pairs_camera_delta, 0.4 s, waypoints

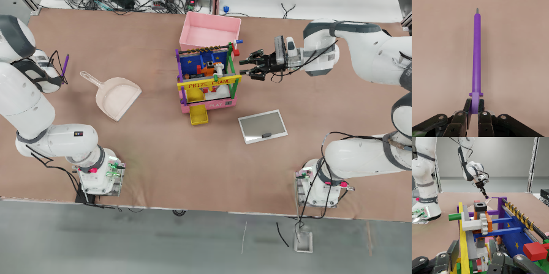R 153 -294 929, -96 6 28, 3 -95 30, 42. L -787 -303 1184, -3 -13 99, 100 -3 3, 9. Camera 1090, 1 -32 -95

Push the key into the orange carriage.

R: position x=+0 y=+0 z=+0 rotation rx=-0.1 ry=+0.0 rz=+0.0 grip=-1 | L: position x=+8 y=+3 z=-21 rotation rx=-0.2 ry=+0.3 rz=-0.7 grip=-9
